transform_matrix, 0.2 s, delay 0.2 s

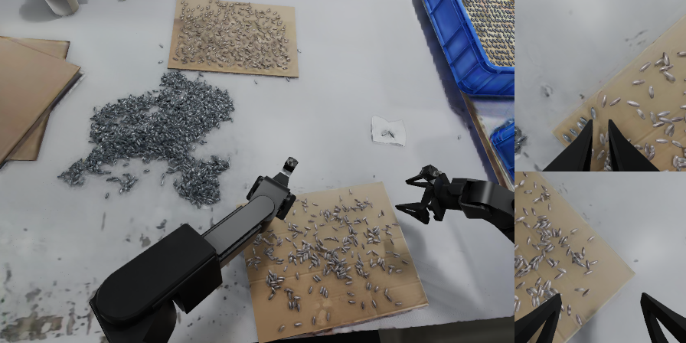R 483 -194 113, 36 50 -79, 82 -57 1, 79. L 498 156 70, 23 -15 -96, -57 -82 -1, 16. Camera 259 284 820, 39 -12 -91, -8 -99 10
right matrix: 0.449 0.819 0.357 0.483 0.649 -0.574 0.500 -0.194 0.614 0.008 -0.789 0.113; gripper: 0.079
left matrix: 0.785 -0.574 0.233 0.498 -0.555 -0.819 -0.147 0.156 0.275 -0.014 -0.961 0.070; gripper: 0.016

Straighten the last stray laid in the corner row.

right matrix: 0.448 0.819 0.358 0.483 0.650 -0.574 0.499 -0.194 0.614 0.009 -0.789 0.113; gripper: 0.080
left matrix: 0.870 -0.422 0.255 0.519 -0.405 -0.907 -0.118 0.168 0.281 -0.001 -0.960 0.054
